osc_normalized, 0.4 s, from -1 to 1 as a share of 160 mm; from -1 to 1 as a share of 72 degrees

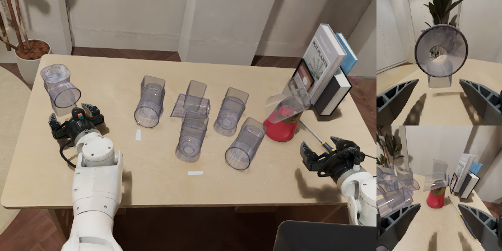R 521 -264 168, 92 12 -37, 20 -96 18, 85. L 630 452 46, 81 53 -25, 55 -83 0, 82. Camera -27 188 851, 63 -10 -77, 2 -99 14

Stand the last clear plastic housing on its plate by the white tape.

[0.000, 0.000, 0.000, 0.000, 0.000, 0.000, -1.00, 0.217, 0.149, -0.029, 0.000, 0.000, 0.000, -0.85]
